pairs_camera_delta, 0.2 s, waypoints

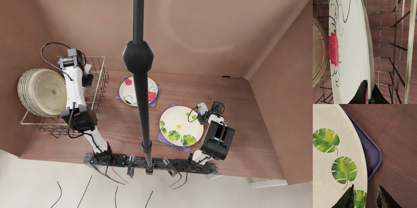R 308 87 1028, -9 1 100, 90 -42 8, 21. L -414 -110 859, -26 28 92, 96 14 23, 3. Camera 964, 2 -54 -84

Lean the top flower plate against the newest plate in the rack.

R: position x=+0 y=+1 z=+0 rotation rx=+0.1 ry=-0.3 rz=+0.0 grip=-1 | L: position x=-16 y=+4 z=+11 rotation rx=-0.2 ry=+1.9 rz=-1.3 grip=-3
